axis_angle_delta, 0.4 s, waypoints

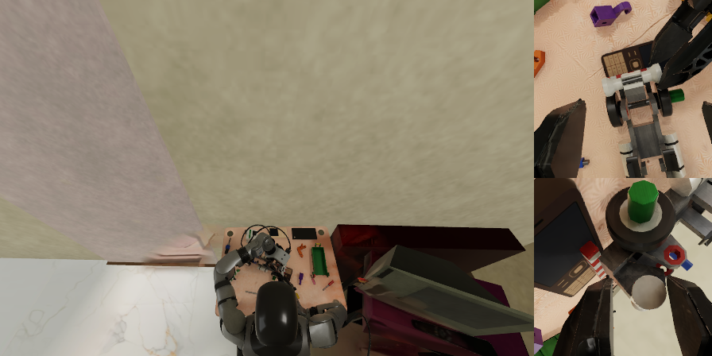R 233 -42 57, 82 21 -53, 28 67 69, 32. L 270 -24 145, -23 -44 -87, -82 57 -7, 69. Camera -55 50 1145, 64 0 -77, 2 -100 2

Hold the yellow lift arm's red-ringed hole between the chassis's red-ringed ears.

right position: 0.1 0.0 0.3; rotation: 0.48 -0.85 0.23 1.6; gripper: 3.2
left position: 0.0 0.1 -0.1; rotation: -0.46 0.04 0.89 0.3; gripper: 7.0
